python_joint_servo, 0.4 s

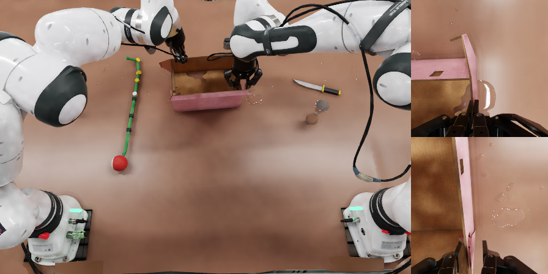R joints 27 35 14 -96 4 116 34, 440 -105 81, -31 -1 -95, 6 -100 -1, 30. L joints -48 37 15 -96 -25 136 -111, 577 111 92, 2 -18 -98, 100 3 1, 4. Camera -121 20 1020, 37 1 -93, -1 -100 -1
right.servo_j([0.467, 0.619, 0.249, -1.677, 0.071, 2.025, 0.597])
right.gripper.move(0.030)
left.servo_j([-0.833, 0.645, 0.269, -1.668, -0.441, 2.369, -1.936])
left.gripper.move(0.004)

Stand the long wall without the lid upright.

right.servo_j([0.463, 0.568, 0.250, -1.627, 0.032, 1.942, 0.521])
right.gripper.move(0.044)
left.servo_j([-0.848, 0.660, 0.285, -1.660, -0.414, 2.361, -1.968])
left.gripper.move(0.000)
